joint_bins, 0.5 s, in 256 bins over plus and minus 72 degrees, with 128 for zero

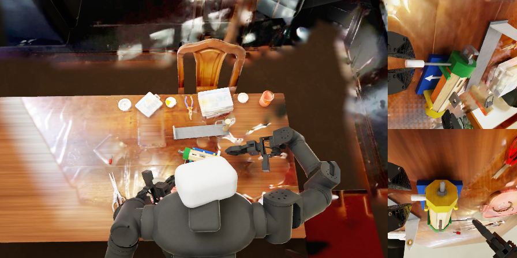R joints -33 -56 52 -75 70 -67 -18, 329 -162 79, -1 88 -48, 14 48 87, 21. L joints 52 19 4 -134 44 37 -14, 212 96 61, 56 -63 -54, -21 -74 64, 13. Camera 28 25 1325, 33 0 -94, -2 -100 0

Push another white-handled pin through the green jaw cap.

128 128 128 128 128 128 128 60 126 131 126 129 131 127 131 0
